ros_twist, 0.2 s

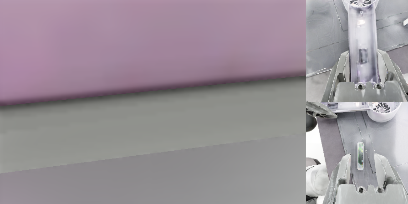R 182 103 64, 23 68 -70, 95 -31 1, 34. L 161 229 32, 71 -23 -66, -31 -95 0, 38. Camera 636 -47 394, -82 19 -54, 23 97 0

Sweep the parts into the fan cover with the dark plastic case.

right_twist: {linear: {x: 0.000, y: 0.000, z: 0.000}, angular: {x: 0.00, y: 0.00, z: 0.00}}
right_gripper: {position: 0.035}
left_twist: {linear: {x: 0.051, y: 0.003, z: 0.002}, angular: {x: 0.02, y: 0.08, z: 0.02}}
left_gripper: {position: 0.000}
